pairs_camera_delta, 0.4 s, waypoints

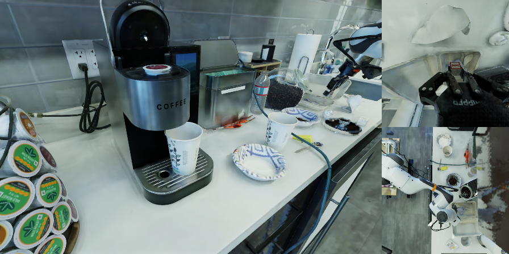R 695 -176 932, -21 67 71, -83 26 -49, 30. Camera 373, 2 -87 -49

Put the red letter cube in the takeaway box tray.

position x=-2 y=+30 z=+12 rotation rx=-0.4 ry=+0.3 rz=-0.3 grip=-30
